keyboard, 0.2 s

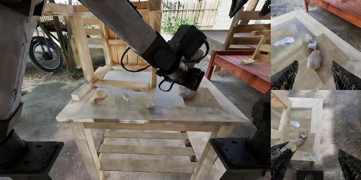R 353 -5 449, -1 89 45, 100 1 0, 94. L 198 214 414, 58 56 59, 72 0 -70, 69. Camera 304, -1 52 85, 100 1 0

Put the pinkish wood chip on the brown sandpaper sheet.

L> a27 r1 s10 k1 q3
